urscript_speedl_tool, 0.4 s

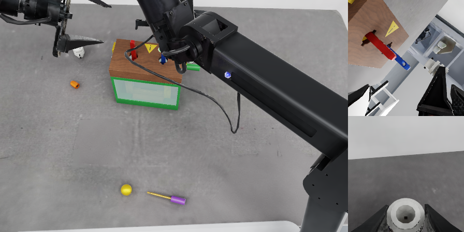R 39 447 466, 9 53 84, 100 -2 -9, 30. L -127 450 448, 89 44 14, 26 -73 63, 70. Camera 704, 5 89 46, 100 -5 0

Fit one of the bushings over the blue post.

speedl(in_tool([-0.062, -0.068, -0.057, 0.03, 0.02, -0.02]), a=5) # right
rq_move(255) # right
speedl(in_tool([0.016, 0.005, -0.016, 0.00, -0.15, -0.07]), a=5) # left
rq_move(98) # left
